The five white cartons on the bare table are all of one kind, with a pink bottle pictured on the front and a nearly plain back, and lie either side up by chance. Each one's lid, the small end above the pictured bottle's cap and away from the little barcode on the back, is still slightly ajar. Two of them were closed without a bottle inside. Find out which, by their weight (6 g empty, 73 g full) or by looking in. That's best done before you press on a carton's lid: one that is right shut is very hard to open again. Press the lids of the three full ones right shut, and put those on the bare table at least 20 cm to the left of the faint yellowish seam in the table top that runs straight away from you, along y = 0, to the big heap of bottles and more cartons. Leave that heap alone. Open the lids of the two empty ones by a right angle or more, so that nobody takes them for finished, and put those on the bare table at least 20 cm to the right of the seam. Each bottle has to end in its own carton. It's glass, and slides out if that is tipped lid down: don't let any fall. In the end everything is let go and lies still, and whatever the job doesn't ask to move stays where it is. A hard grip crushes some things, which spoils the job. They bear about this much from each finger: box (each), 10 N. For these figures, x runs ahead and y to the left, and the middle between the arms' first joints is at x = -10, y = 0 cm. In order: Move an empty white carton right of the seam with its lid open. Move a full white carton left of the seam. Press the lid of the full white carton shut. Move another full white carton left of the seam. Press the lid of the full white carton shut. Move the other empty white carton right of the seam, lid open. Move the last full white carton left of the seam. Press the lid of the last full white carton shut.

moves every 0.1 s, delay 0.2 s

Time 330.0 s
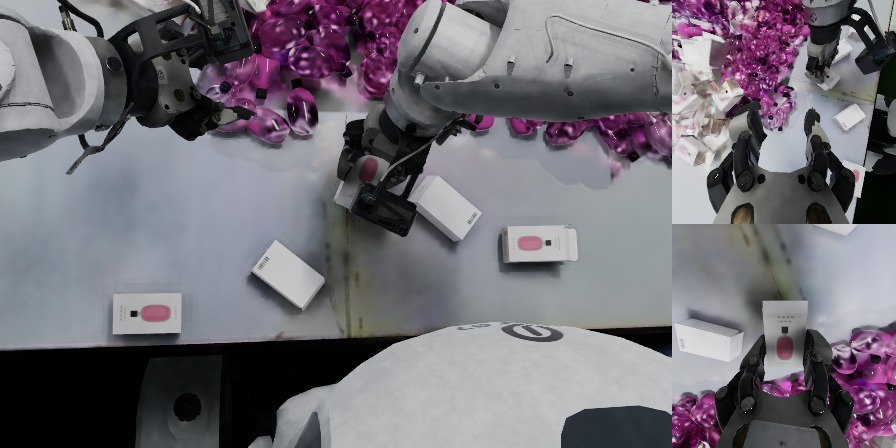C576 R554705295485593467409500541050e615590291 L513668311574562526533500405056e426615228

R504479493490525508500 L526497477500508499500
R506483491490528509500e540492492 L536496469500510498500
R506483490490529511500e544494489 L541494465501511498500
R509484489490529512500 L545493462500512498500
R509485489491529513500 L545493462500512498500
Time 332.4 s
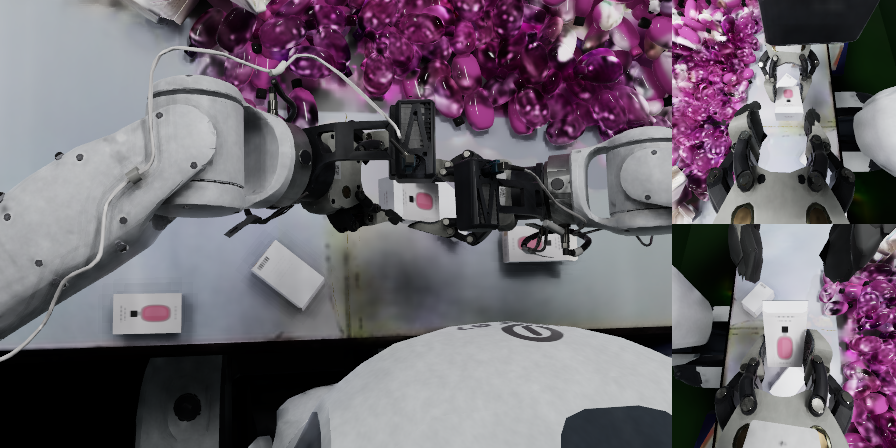C576 R562684285418558498497500600050e667591268 L556669287582558502502500400056e441635238

L512509500
L508506500
L500504500
L493504500
L490504500
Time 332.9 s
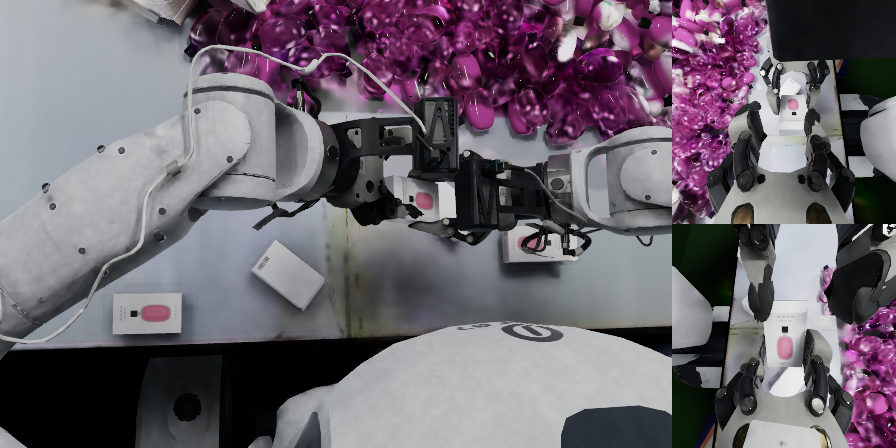C576 R562684285418558498497500600050e667591268 L561672289582558502502501400056e445638240

L490503500
L489502500
L489502500
L490502499
L490501499
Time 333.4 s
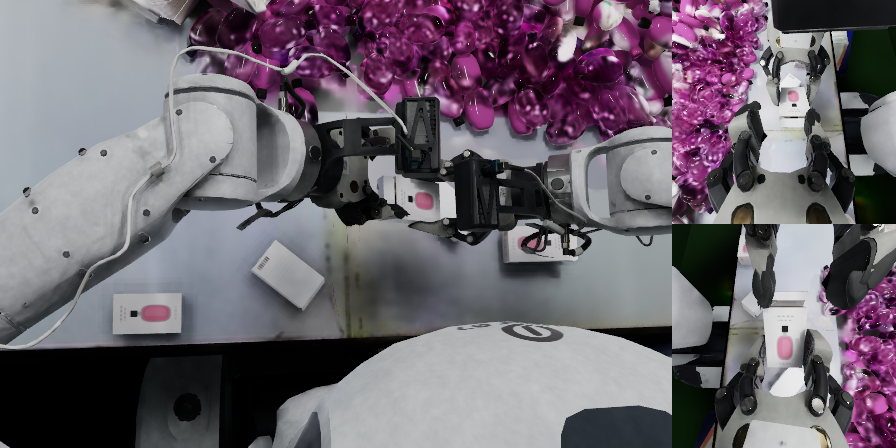C576 R562684285418558498497500600051e667591268 L556673289582558502502501400056e443637238

L494500499
L498499500
hold
hold
hold
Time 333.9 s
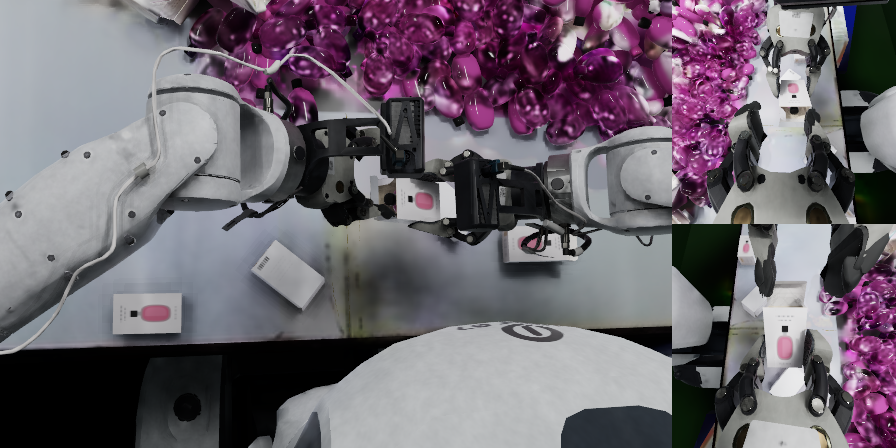C576 R561684285418558498497500600051e667591268 L554673288582558502502501400056e441635237

L496495499
L493491499
L488492497500500500485
L484495494500500500485
L484505491500500500472
L486513489500500500480
L496512492499500500488
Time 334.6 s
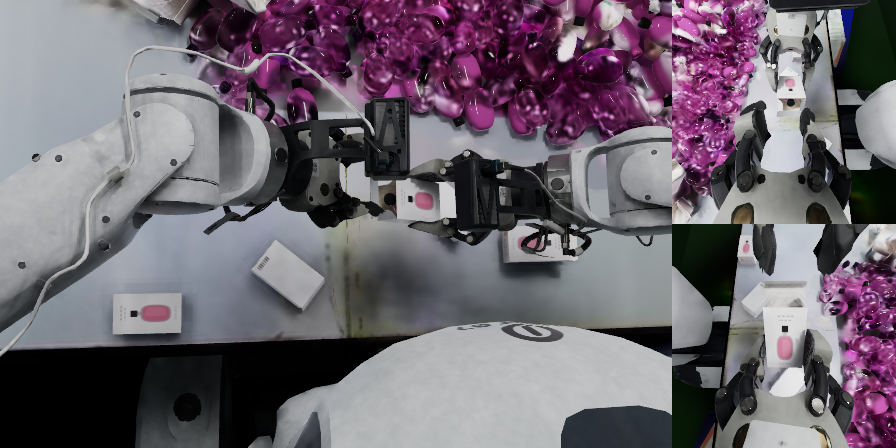C576 R561684285418558498497500600051e667591268 L548671286582557502502501400035e437632234

L504508496
L511502499
L512498499
L513497500
L513500500
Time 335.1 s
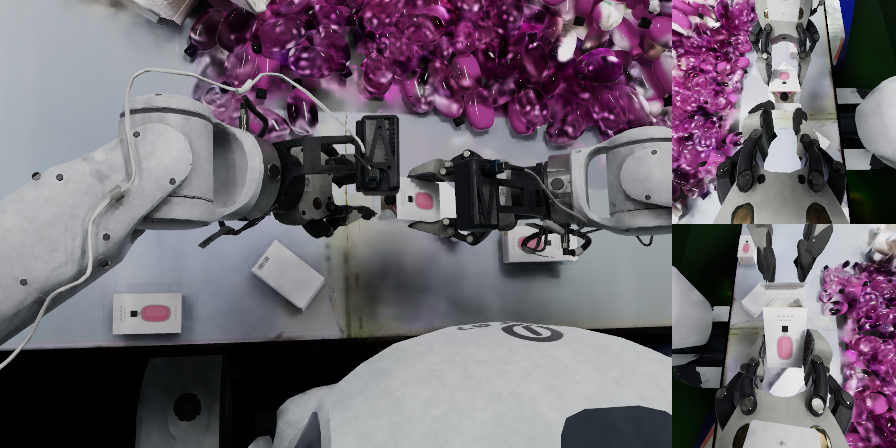C576 R561684285418558498497500600051e667591268 L550674284582558502502500400023e438633233

L511503499
L508505500
L507505500
L507505500
L504503500
